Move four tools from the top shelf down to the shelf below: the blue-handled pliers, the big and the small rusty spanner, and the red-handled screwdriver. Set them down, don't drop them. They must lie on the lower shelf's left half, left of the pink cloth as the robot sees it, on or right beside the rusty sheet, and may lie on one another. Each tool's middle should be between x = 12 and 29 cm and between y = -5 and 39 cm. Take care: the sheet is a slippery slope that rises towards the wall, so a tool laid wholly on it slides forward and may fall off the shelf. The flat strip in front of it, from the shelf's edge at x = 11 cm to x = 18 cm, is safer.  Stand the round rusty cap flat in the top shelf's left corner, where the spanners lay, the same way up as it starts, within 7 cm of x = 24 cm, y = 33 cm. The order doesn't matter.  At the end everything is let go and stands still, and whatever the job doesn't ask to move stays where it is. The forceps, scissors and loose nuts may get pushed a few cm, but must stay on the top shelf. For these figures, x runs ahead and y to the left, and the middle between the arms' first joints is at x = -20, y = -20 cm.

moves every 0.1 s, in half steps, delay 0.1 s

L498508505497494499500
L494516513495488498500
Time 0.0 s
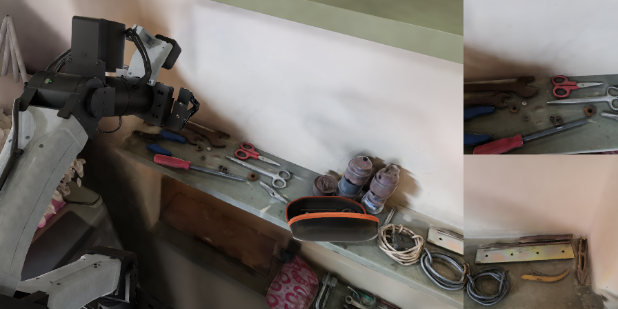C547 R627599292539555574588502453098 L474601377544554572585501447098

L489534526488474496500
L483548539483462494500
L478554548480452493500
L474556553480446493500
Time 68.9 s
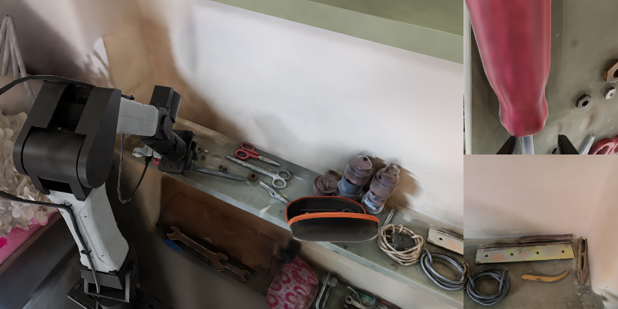C547 R627599292539555574588502453098 L476670395533588534524457587022

L503522497
L502520495
L501518493
L501518491
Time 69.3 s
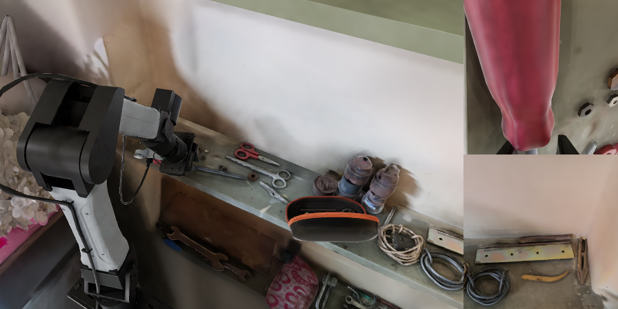C547 R627599292539555574588502453098 L476671396533588535524457587022

L501518491
L500516489498500501478
L500516489498500501478
L499516487498500501491
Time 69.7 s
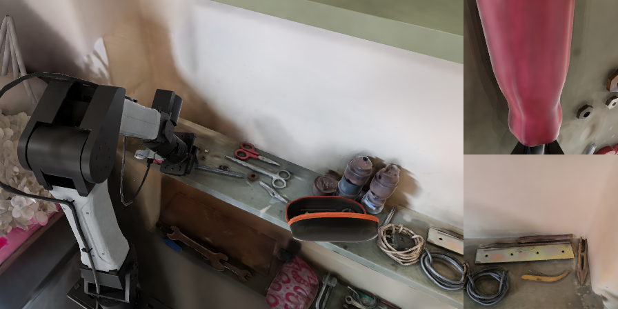C547 R627599292539555574588502453098 L476672397533587536523456587010

L499516486498502501491
L499516486496502501492
L498510484
L498502484494502502492
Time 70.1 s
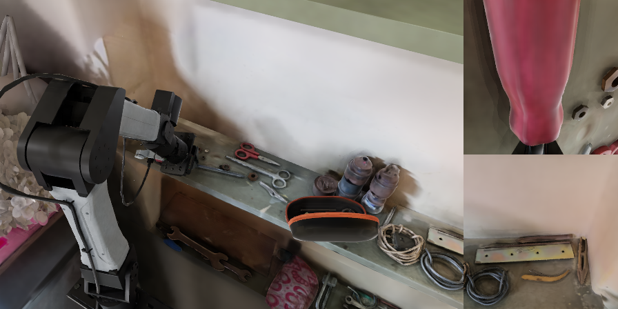C547 R627599292539555574588502453098 L477671397533586537523454586009

L493482488494500502492
L490460491
L475434497
L461408511
L461402526506502500492
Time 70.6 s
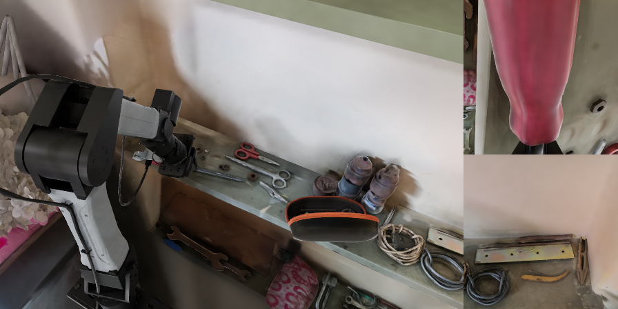C547 R627599292539555574588502453098 L475670394532590531524461589009

L464408529512504497492
L483434517509506496492
L497454510507506495492
L503456514509506494492
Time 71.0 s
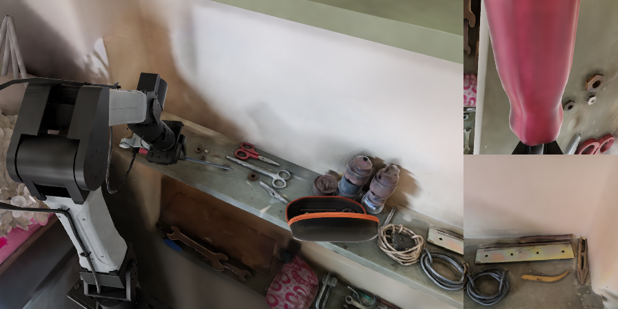C547 R627599292539555574588502453098 L469663396530590531523462590009

L504454520513506495492
L503452525515504494492
L504454526515504494492
L503458525516502496492
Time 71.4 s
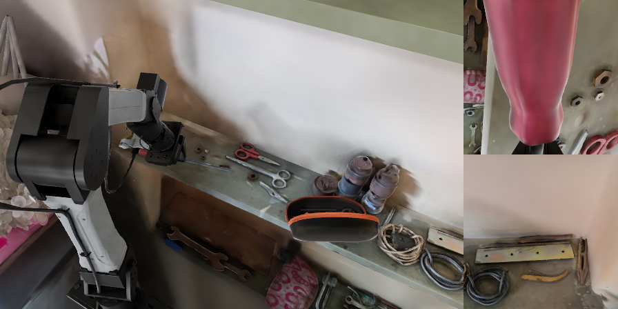C547 R627599292539555574588502453098 L469662395531590530524462589009

L502470516512502497492
L500486506506502498492
L501498504
hold
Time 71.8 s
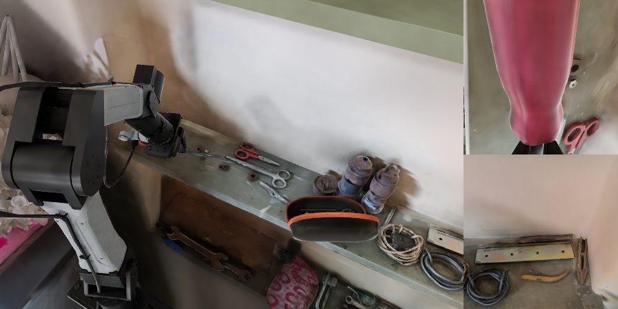C547 R627599292539555574588502453098 L470658397533588534524457587009

hold
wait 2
L497504493
L493508481502504499492
L484518455503508497492
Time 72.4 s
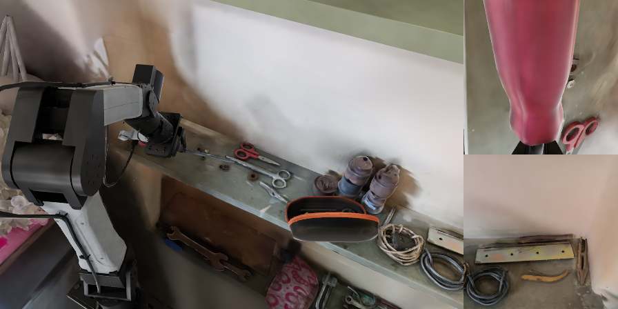C547 R627599292539555574588502453098 L470657398533588535525456587009

L476528430505512496492
L475540415504516494492
L480544418508520493492
L486554428510522492492
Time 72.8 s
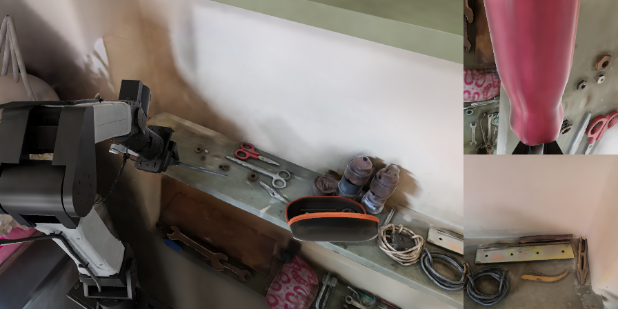C547 R627599292539555574588502453098 L465661388537586535527454584009

L491564435512524493492
L500572451512522493492
L502578462515522494492
L507582480515520494492
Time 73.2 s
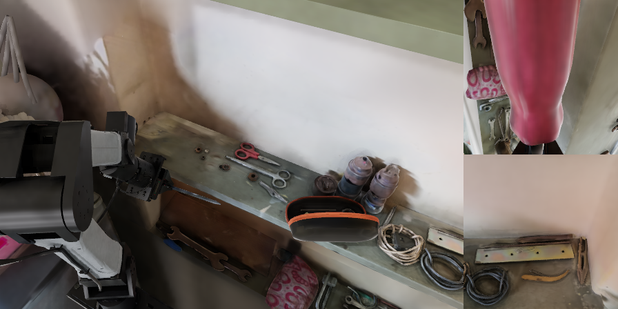C547 R627599292539555574588502453098 L463671378542584535533450580009

L508590488515518494492
L513590495516516496492
L513586499518514497492
L514582503520512496492
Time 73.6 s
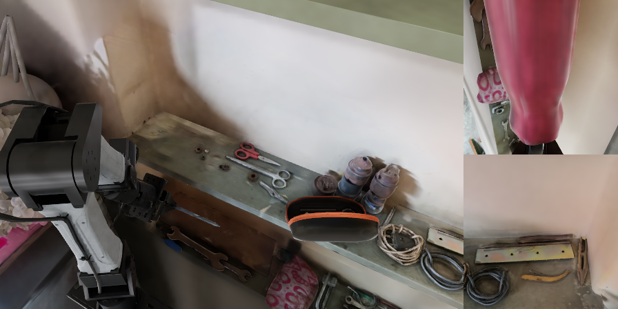C547 R627599292539555574588502453098 L463686374547582533537447576009

L515580505520512496492
L515580505520512496492
L515576505520510496492
L515576505522510496492
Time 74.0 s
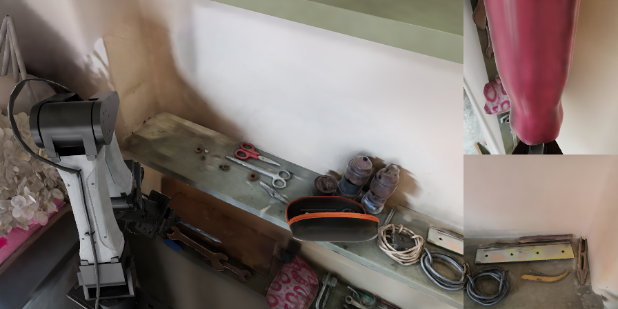C547 R627599292539555574588502453098 L464701374549580534540444573009

L515574505522510496492
L513572506523510493492
L513570512525510492492
L513568510525510492492
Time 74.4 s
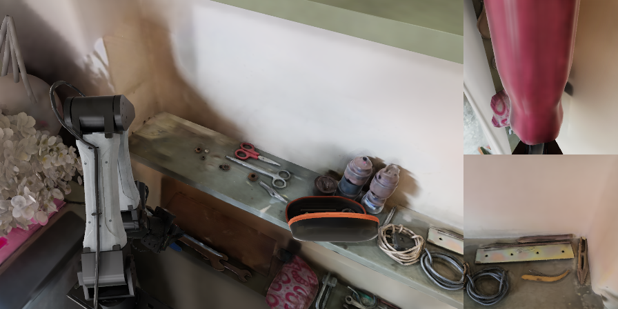C547 R627599292539555574588502453098 L466716373552578536542440569009

L512568502523508493492
L511568496523508493492
L510570494520508492492
L512572491520508492492
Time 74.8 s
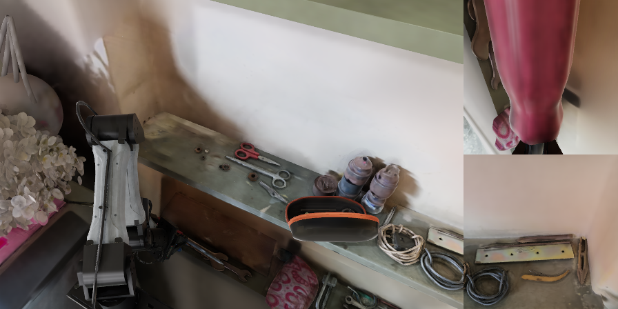C547 R627599292539555574588502453098 L467730376555572542542433561009

L513570495520506492492
L514568497522506491492
L515568500520506492492
L514564509522506491492
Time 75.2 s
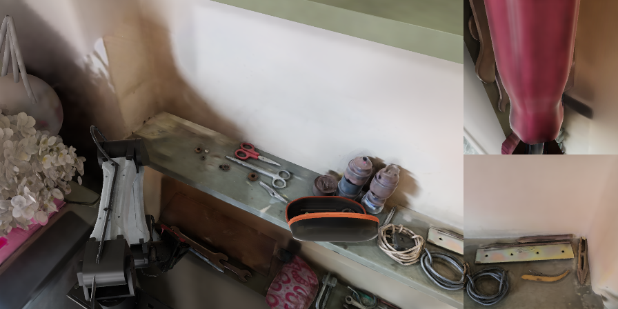C547 R627599292539555574588502453098 L467745378557566548542426552009

L515562516520506492492
L517558521520506490492
L519556525515504490492
L520552529510504487492
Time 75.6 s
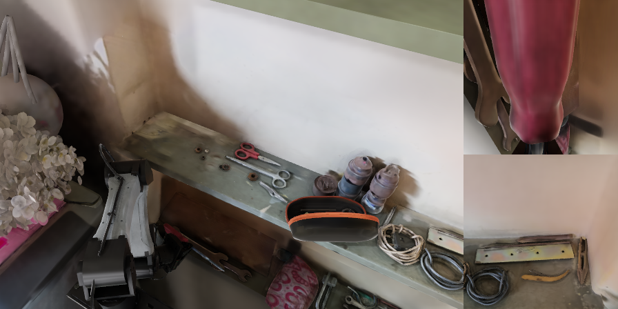C547 R627599292539555574588502453098 L468757386559557556542418540009

L521550530507502484492
L523548532500502483492
L523552525493502481492
L522550522486502482492
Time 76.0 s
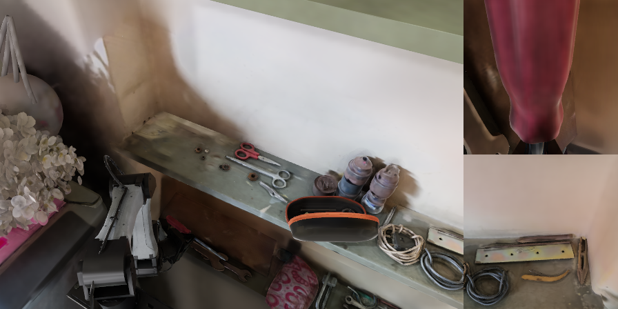C547 R627599292539555574588502453098 L468764398561548563538413530009

L520548513481502484492
L519544499479502485492
L520546486475502486492
L518548475474502489492
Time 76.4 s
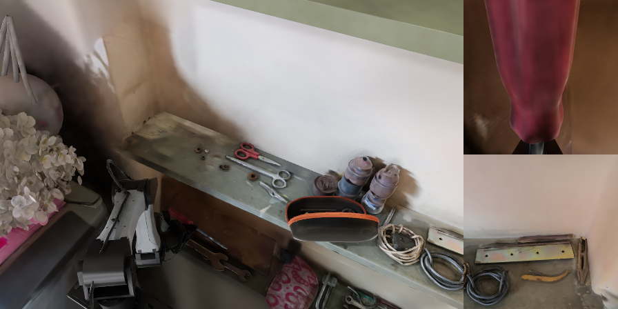C547 R627599292539555574588502453098 L469768409563545563533411530009

L519546471473502491492
L518542469475502493492
L516536470478502494492
L515534468481502495492
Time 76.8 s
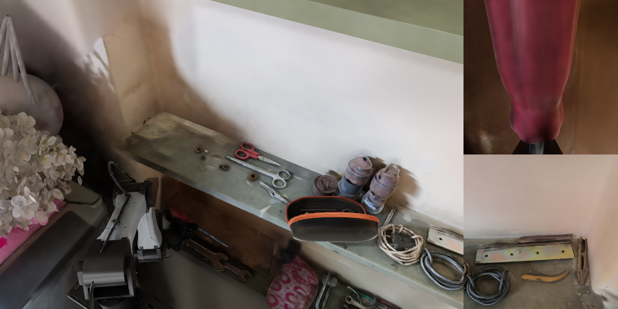C547 R627599292539555574588502453098 L470771412564547560531412535009

L514536464480500497492
L515538462480500497492
L513540462480500499492
L511536463482500499492
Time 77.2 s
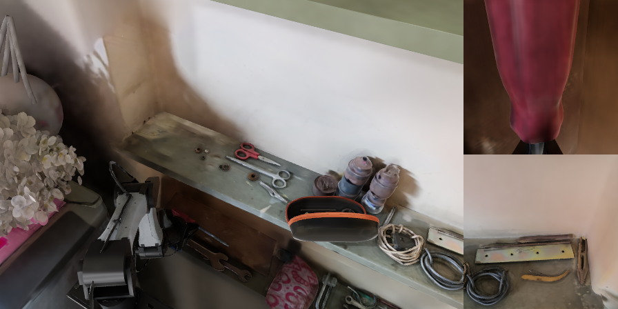C547 R627599292539555574588502453098 L470773413565549558531413539009

L509532462485500500492
L509526462487500499492
L508524460489500500492
L507524463489500500492
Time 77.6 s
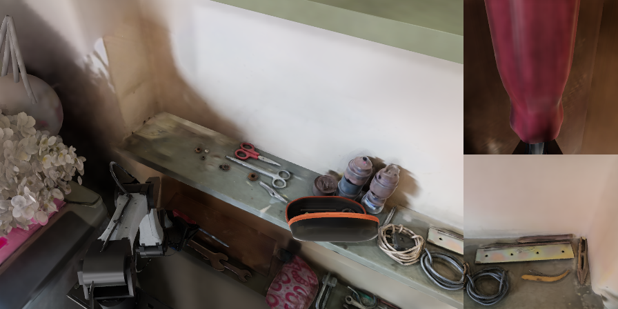C547 R627599292539555574588502453098 L471775413565551557531414541009

L507522463489500500492
L506520465491500499492
L505514474493498499492
L503508486
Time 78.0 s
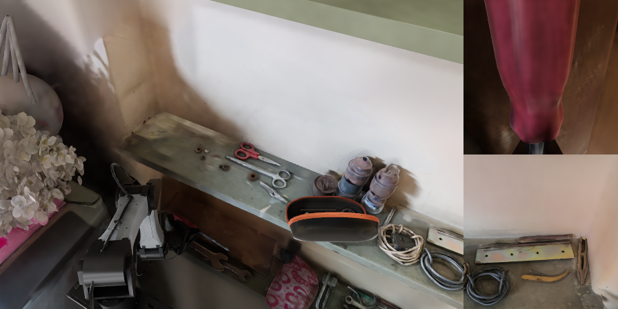C547 R627599292539555574588502453098 L471777409565553555531416544009

hold
L499494507
L497494510
L499494507
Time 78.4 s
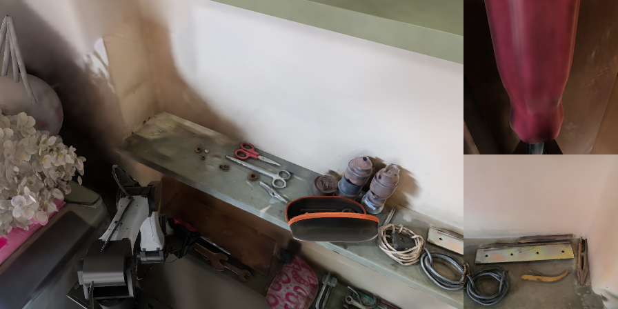C547 R627599292539555574588502453098 L472778407565554554530417546009

L499494507
L498496505
L500498504
L499498503
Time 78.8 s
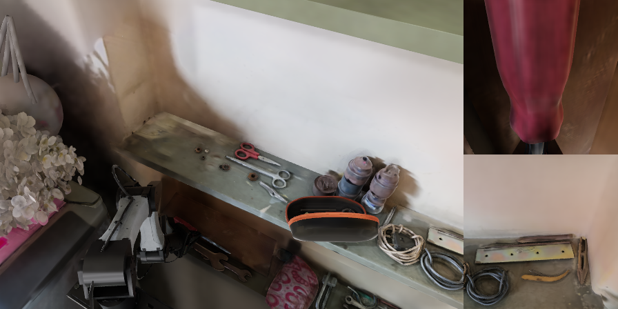C547 R627599292539555574588502453098 L472778408565553555530416545009

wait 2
L499504503499500503492
L500508504495502504492
L500512504495502504492
L502512506495502504492
L502510506
L503508501
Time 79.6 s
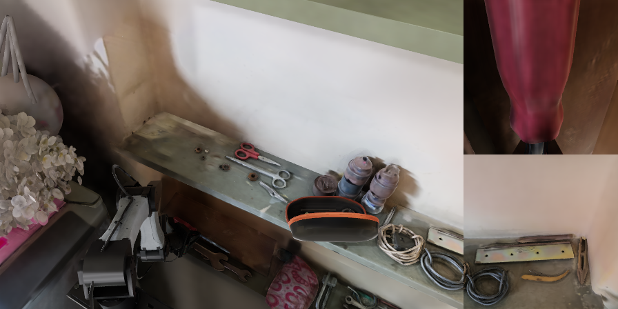C547 R627599292539555574588502453098 L471779409564554554531417547009

L503508497497502503514
L503508497497502503508
L503508497497504503506
L503506497
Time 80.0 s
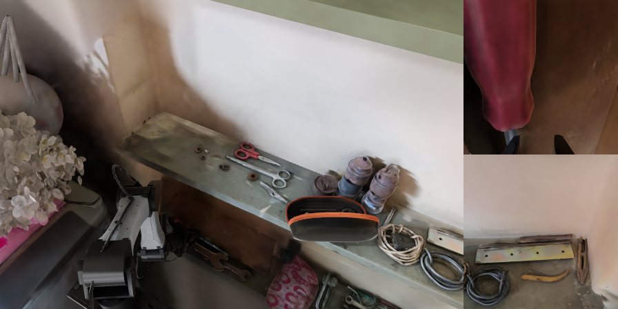C547 R627599292539555574588502453098 L471779409564555554531417547018

L501506497
L501504497
hold
L499488498505500496500
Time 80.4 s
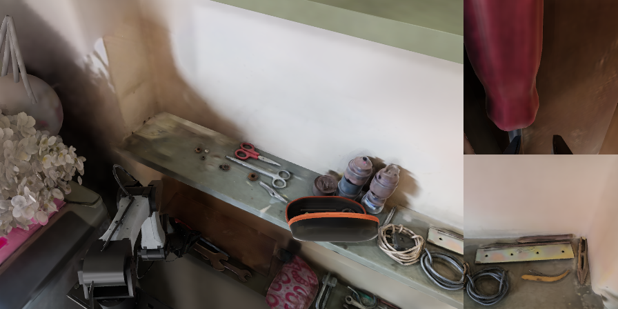C547 R627599292539555574588502453098 L472780408564556552533418548017

L497474499510500494500
L504448479523508489500
L513424462535516484500
L521410455542526486500
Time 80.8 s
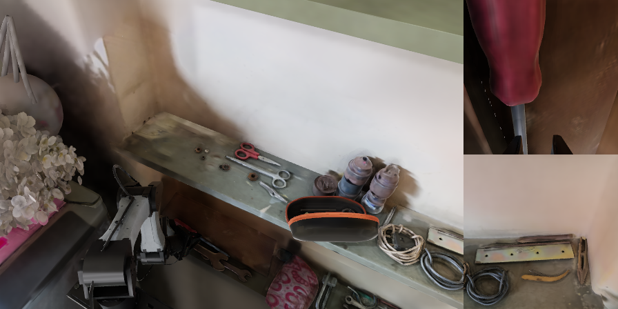C547 R627599292539555574588502453098 L473778404566554552532417545017

L522402463547530488500
L524400469550534491500
L523402467551534493500
L520408460548534496500
